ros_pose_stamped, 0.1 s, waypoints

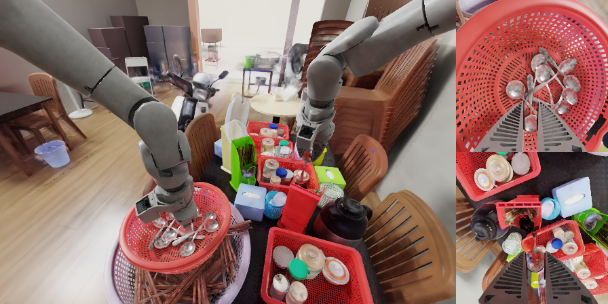R 584 -257 352, 29 -21 -94, 59 81 0, 34. L 389 158 210, 17 3 -99, 86 48 16, 26. Base. Camera 53 25 746, 81 1 -58, 1 -100 1
right_pose: {position: {x: 0.5837, y: -0.2575, z: 0.3524}, orientation: {x: 0.305, y: 0.935, z: -0.056, w: 0.171}}
right_gripper: {position: 0.0344}
left_pose: {position: {x: 0.3889, y: 0.1584, z: 0.2102}, orientation: {x: 0.506, y: 0.858, z: 0.056, w: 0.064}}
left_gripper: {position: 0.0256}
base: {forward: 0.0000, left: 0.0000, turn_left: 0.000}

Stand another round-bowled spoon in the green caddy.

right_pose: {position: {x: 0.5812, y: -0.2584, z: 0.3517}, orientation: {x: 0.307, y: 0.935, z: -0.053, w: 0.170}}
right_gripper: {position: 0.0000}
left_pose: {position: {x: 0.3887, y: 0.1581, z: 0.2093}, orientation: {x: 0.506, y: 0.858, z: 0.057, w: 0.063}}
left_gripper: {position: 0.0267}
base: {forward: -0.0003, left: -0.0003, turn_left: 0.001}
